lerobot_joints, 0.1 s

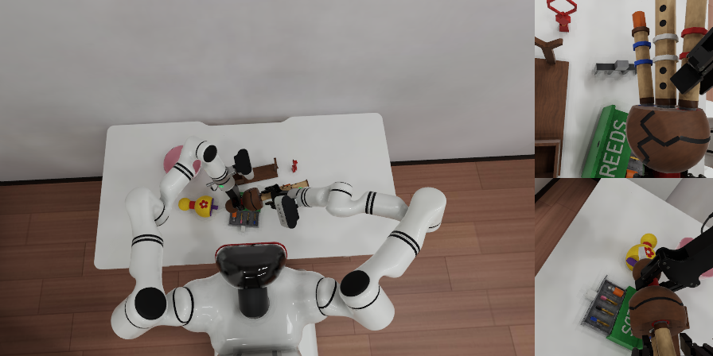R joints 48 65 -149 -110 -107 -30 136, 317 -48 193, 24 58 -78, 86 25 45, 36. L joints -70 -101 120 46 -84 -89 42, 314 49 145, -26 -24 -94, -95 -13 29, 30. Camera 42 -31 1300, 30 -2 -95, -6 -100 0
{"right_j1.pos": 48.3, "right_j2.pos": 65.1, "right_j3.pos": -149.1, "right_j4.pos": -110.3, "right_j5.pos": -106.7, "right_j6.pos": -29.9, "right_j7.pos": 135.8, "right_grip.pos": 58, "left_j1.pos": -69.7, "left_j2.pos": -101.0, "left_j3.pos": 120.0, "left_j4.pos": 46.1, "left_j5.pos": -84.2, "left_j6.pos": -88.9, "left_j7.pos": 42.4, "left_grip.pos": 48}

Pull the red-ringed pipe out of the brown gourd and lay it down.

{"right_j1.pos": 48.5, "right_j2.pos": 65.9, "right_j3.pos": -149.2, "right_j4.pos": -110.0, "right_j5.pos": -107.6, "right_j6.pos": -30.1, "right_j7.pos": 136.4, "right_grip.pos": 51, "left_j1.pos": -69.7, "left_j2.pos": -101.0, "left_j3.pos": 120.0, "left_j4.pos": 46.1, "left_j5.pos": -84.3, "left_j6.pos": -88.9, "left_j7.pos": 42.4, "left_grip.pos": 0}
